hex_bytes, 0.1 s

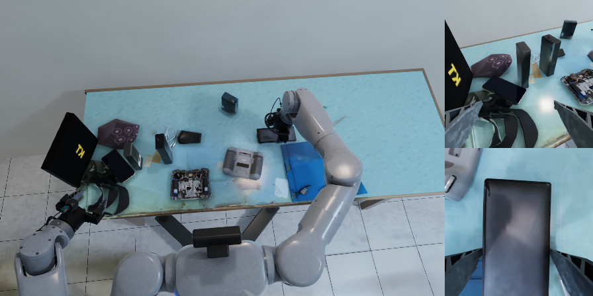R 218 1181 546, -17 99 -2, -7 1 100, 72. L -431 1011 240, 23 58 78, 95 3 -31, 83. Camera 1219, 0 93 38, 100 1 0

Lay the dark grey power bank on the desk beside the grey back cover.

91683A83A7E08028B39CD800800800800800800000
